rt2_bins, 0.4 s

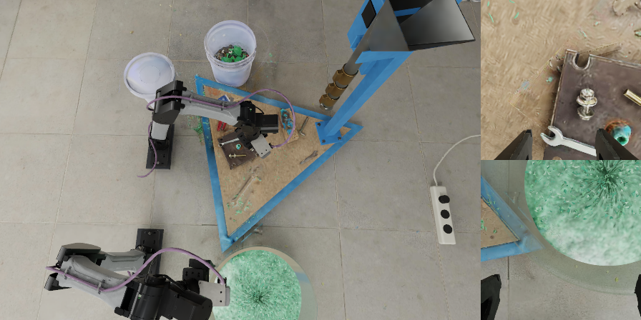R 274 -273 297, 45 2 -89, 2 -100 -1, 90. L 401 228 96, 16 0 -99, -77 -62 -13, 39. Camera 353 -134 1111, -1 27 -96, 100 3 0

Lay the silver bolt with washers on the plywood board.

0 128 128 128 128 128 128 0 127 127 114 129 137 127 147
